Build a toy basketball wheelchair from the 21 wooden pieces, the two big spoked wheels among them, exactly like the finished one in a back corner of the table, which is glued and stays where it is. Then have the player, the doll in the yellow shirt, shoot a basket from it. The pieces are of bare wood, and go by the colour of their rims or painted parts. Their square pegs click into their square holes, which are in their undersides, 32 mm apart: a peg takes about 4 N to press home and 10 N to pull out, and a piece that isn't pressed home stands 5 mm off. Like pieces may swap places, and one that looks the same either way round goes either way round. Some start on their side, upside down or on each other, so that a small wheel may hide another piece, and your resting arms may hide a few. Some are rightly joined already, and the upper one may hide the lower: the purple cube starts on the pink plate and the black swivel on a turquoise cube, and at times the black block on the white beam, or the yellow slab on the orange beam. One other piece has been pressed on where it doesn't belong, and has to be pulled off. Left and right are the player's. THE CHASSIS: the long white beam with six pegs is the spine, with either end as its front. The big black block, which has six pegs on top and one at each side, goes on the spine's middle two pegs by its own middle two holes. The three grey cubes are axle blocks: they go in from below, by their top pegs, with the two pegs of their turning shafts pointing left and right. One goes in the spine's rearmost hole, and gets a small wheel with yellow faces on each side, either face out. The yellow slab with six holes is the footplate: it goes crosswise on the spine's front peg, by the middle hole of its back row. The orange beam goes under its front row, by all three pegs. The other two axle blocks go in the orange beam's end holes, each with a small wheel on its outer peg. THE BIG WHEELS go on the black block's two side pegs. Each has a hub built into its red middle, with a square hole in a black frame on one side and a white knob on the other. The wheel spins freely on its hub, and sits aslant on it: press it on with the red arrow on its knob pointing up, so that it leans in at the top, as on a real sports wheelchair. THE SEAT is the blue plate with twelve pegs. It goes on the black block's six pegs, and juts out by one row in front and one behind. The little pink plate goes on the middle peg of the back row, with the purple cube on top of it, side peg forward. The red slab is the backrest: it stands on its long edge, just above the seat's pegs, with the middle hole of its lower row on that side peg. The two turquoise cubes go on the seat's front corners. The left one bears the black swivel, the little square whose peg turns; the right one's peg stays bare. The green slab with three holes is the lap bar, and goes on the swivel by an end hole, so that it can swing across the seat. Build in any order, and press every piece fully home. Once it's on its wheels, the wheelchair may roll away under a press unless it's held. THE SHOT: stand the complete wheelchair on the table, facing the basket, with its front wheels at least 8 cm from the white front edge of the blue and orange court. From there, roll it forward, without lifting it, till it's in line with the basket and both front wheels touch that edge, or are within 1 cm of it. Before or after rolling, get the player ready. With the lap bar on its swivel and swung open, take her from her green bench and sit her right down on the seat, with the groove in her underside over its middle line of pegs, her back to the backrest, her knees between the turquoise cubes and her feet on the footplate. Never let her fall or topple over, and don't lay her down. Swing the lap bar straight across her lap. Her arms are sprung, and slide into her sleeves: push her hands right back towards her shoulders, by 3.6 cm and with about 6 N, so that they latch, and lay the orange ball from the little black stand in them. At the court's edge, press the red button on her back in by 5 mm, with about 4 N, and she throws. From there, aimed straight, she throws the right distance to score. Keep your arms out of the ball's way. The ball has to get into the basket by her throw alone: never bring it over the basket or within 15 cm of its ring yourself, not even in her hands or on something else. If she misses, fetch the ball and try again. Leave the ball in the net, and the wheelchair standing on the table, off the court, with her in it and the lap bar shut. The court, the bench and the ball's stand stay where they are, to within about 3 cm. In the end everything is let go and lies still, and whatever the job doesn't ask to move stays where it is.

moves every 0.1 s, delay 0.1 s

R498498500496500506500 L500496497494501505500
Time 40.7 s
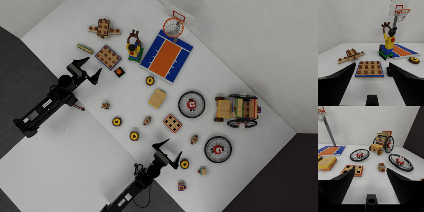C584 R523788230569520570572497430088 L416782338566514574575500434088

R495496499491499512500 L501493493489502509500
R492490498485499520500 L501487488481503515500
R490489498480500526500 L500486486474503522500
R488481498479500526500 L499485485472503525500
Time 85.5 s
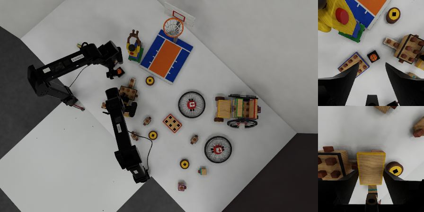C584 R448804278498600501473500404063 L443785334523597506516502401069

R502500501
R501499499
R500499498
R498499498
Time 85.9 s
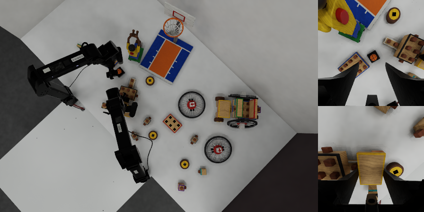C584 R449804278498600501473500404063 L443785334523597506516502401069

R497499498
R498501500
R499503501
R499503501
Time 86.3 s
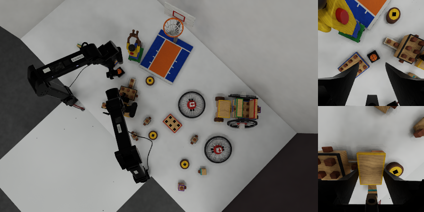C584 R449804278498600501473501404063 L443785334523597506516502401069

R499502501
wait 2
R500504499499500500490
R500508498498500500490
R500510497
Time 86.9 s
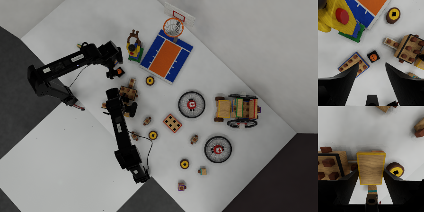C584 R449805278498600501473500404063 L443785334523597506516502401069

R501512495497500500490
R501513494496500500490
R501515493495500499490
R501518492494500499490
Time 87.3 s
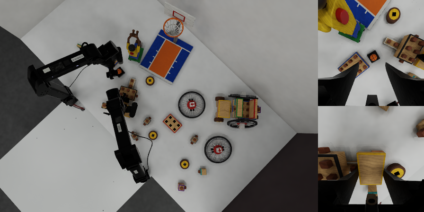C584 R449806278498600501473500404063 L443785334523597506516502401069

R502520491494500499490
R502519491494500499490
R502518491494500499490
R501513493495500499490
R500507496497500500490
R500502499499500501490
R499499501500500501490
hold
hold
hold
hold
R499499501
R499498500
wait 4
R499495500
R500492500
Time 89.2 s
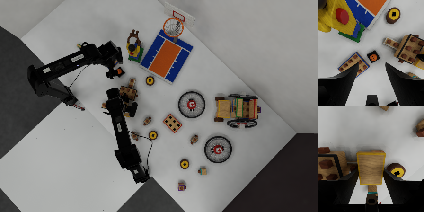C584 R448806278498600500473500404063 L443785334523597506516502401069

R501485498500497500490
R502479496501494500490
R505476492502484499490
R508476488502476499490
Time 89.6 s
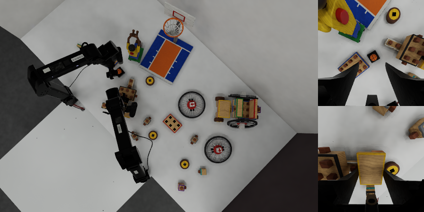C584 R449800276497600499481499402063 L443785334523597506516502401069

R510478484502470498490
R511481481502468498490
R511483480502466498490
R511484481502466498490
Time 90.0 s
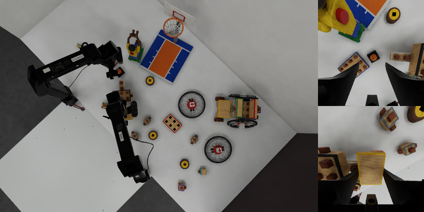C584 R452793268497600499520499402063 L443785334523597506516502401069

R512484482502466498490
R512484481502466498490
R512485481502466498490
R512487481503466498490
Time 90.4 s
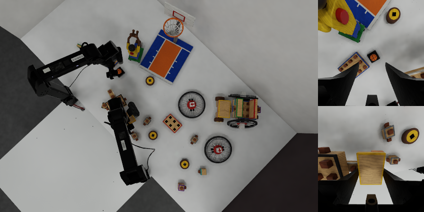C584 R455788261497600497554499416063 L443785334523597506516502401069

R512490481503466498490
R511492481502465498490
R510496481502465499490
R510499481502466499490
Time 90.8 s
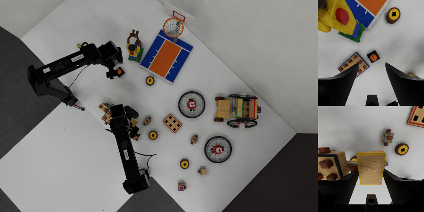C584 R460785251499600497587500451063 L443785334523597506516502401069

R510501481502466499490
R509502482502466499490
R509502482502466500490
R508503482502466501490
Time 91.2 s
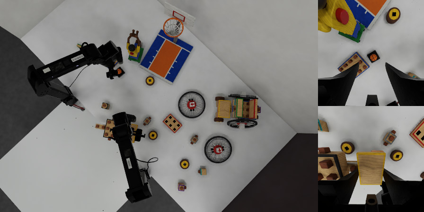C584 R463786243500600496599499486063 L443785334523597506516502401069

R508504482502466501490
R507505482502466500490
R506507483503466500490
R505508484502467501490
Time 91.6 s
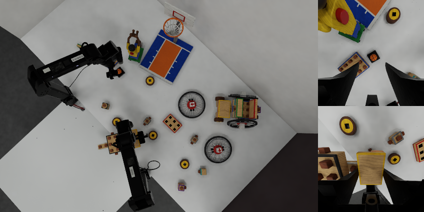C584 R468788234502600496594499533063 L443785334523597506516502401069

R503509489502475501490
R502511494502483501490
R500508500502491501490
R499504502502496502490
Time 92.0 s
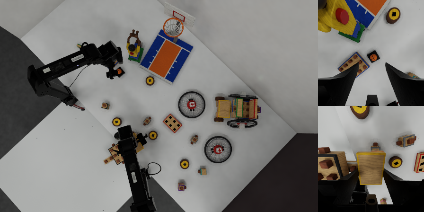C584 R469792230503600496584500555063 L443785334523597506516502401069

R498502503502499502490
R497500502
R497499502
R497499501
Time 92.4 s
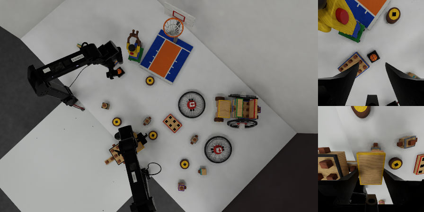C584 R469793230502600497583500555063 L443785334523597506516502401069

R497499501
R497499501
R498500501
hold
hold
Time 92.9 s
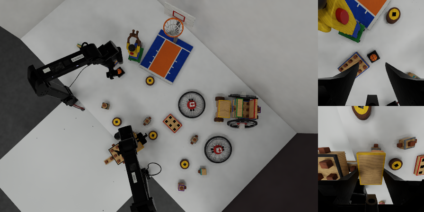C584 R469793230501600498583500555063 L443785334523597506516502401069

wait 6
R497500504
R495501508
R490500515501501500490
R487500520
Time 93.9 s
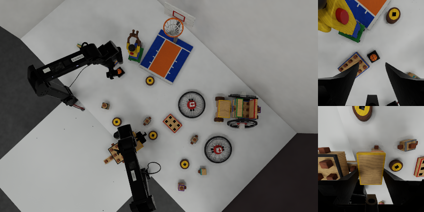C584 R467793233501600497583501556063 L443785334523597506516502401069

R486500523502503500490
R487500522502503500490
R489500519
R491500516
